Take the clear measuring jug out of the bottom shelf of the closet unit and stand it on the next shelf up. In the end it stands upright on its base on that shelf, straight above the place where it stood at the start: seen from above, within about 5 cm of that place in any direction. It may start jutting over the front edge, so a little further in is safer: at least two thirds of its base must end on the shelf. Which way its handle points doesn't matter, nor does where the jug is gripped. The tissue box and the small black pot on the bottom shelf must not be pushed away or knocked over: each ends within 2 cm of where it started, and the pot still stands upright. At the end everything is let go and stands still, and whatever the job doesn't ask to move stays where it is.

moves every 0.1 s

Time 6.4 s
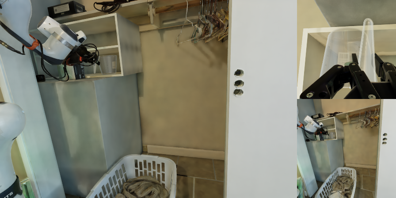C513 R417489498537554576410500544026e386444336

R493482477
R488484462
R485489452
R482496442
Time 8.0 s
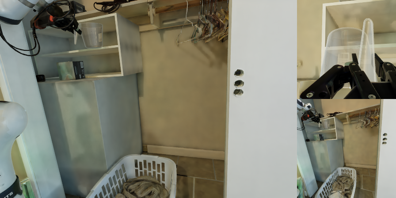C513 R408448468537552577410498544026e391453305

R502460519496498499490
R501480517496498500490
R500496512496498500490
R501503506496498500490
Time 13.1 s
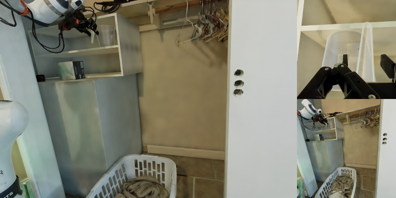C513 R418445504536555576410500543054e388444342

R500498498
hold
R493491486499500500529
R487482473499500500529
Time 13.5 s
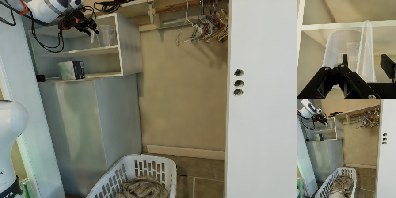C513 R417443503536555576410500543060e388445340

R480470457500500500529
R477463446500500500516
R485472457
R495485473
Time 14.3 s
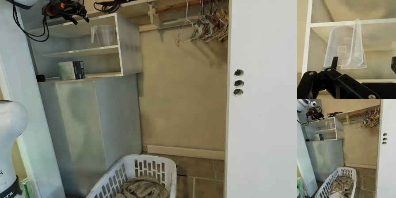C513 R410433488534556575409500541083e390446330

R504503503
R502500503
R501498503
R500498502
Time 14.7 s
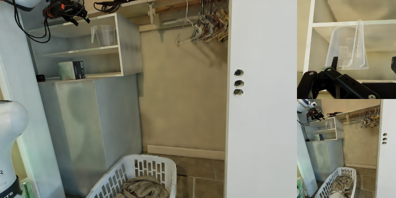C513 R411433488536555575409501542083e390446330

R500499502
hold
hold
hold
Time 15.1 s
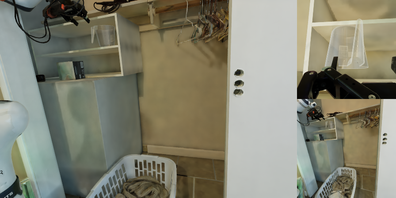C513 R411433488536555575410500543083e390446330

hold
hold
hold
hold
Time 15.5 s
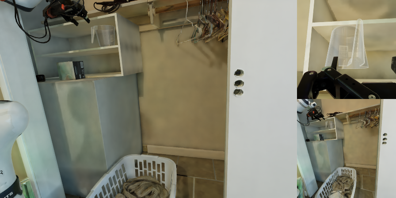C513 R411433488536555575410500543083e390445330

hold
hold
hold
hold
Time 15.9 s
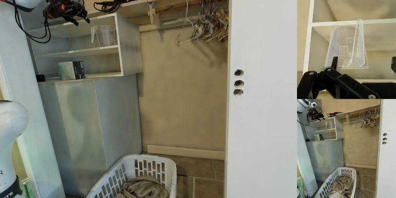C513 R411433489536555575410501543083e389445330

hold
hold
hold
hold
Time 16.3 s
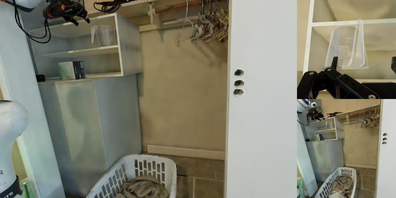C513 R411433489536555575410501543083e389445330

done
